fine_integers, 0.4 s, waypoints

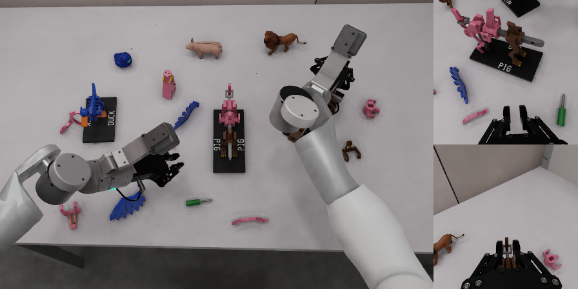R 652 -279 151, 74 -54 -39, -59 -81 -1, 15. L 466 80 74, 38 -62 -68, -89 -44 -9, 15. Camera 156 -5 848, 41 0 -91, -3 -100 -1
65244,-27882,15088,22489,-7422,14968,1480,46579,7992,7376,21875,-14165,10193,1470

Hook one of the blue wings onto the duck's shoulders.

65317,-27828,15165,22509,-7418,14939,1461,52636,9514,6094,21445,-9581,14346,1362
